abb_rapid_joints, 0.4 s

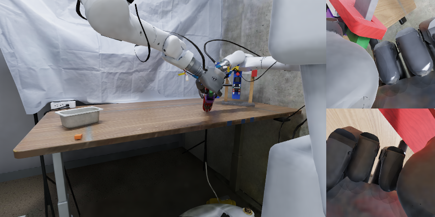R joints -33 -41 -27 -88 -22 56 52, 407 -63 110, -17 5 -98, -55 -83 5, 49, tips -75 -136 221, -74 -198 222, -31 -144 124, -10 -148 122, 4 -150 111. L joints 32 69 54 -137 149 -15 46, 329 -14 143, 70 -61 -36, -67 -73 -8, 30, tips -52 141 226, -49 180 226, -23 143 133, -3 147 129, 11 154 117. Camera -321 512 228, 90 -39 -20, -40 -92 0
T_ROB_R: MoveAbsJ [-32.9,-40.6,-26.6,-88.0,-21.7,56.3,52.4], vmax, fine, tool0;
T_ROB_R: g_MoveTo 49.4;
T_ROB_R: Set_thumb [-74.8,-136.3,220.8];
T_ROB_R: Set_index [-74.5,-198.2,221.8];
T_ROB_R: Set_middle [-31.3,-143.7,124.0];
T_ROB_R: Set_ring [-9.9,-147.9,121.7];
T_ROB_R: Set_little [4.3,-149.8,110.6];
T_ROB_L: MoveAbsJ [31.9,68.9,53.8,-136.7,149.2,-14.8,46.0], vmax, fine, tool0;
T_ROB_L: g_MoveTo 29.6;
T_ROB_L: Set_thumb [-51.8,141.2,225.9];
T_ROB_L: Set_index [-49.3,180.1,226.4];
T_ROB_L: Set_middle [-22.6,143.0,132.9];
T_ROB_L: Set_ring [-3.5,146.8,129.0];
T_ROB_L: Set_little [10.7,154.1,117.2];

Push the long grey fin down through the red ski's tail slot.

T_ROB_R: MoveAbsJ [-32.9,-40.6,-26.8,-88.0,-21.6,56.3,52.6], vmax, fine, tool0;
T_ROB_R: g_MoveTo 3.9;
T_ROB_R: Set_thumb [-75.0,-136.0,220.8];
T_ROB_R: Set_index [-74.3,-197.8,221.7];
T_ROB_L: MoveAbsJ [37.1,77.6,53.2,-139.6,149.2,-8.1,42.9], vmax, fine, tool0;
T_ROB_L: g_MoveTo 32.1;
T_ROB_L: Set_thumb [-51.6,141.6,225.7];
T_ROB_L: Set_index [-49.0,179.6,226.2];
T_ROB_L: Set_middle [-22.7,143.0,132.8];
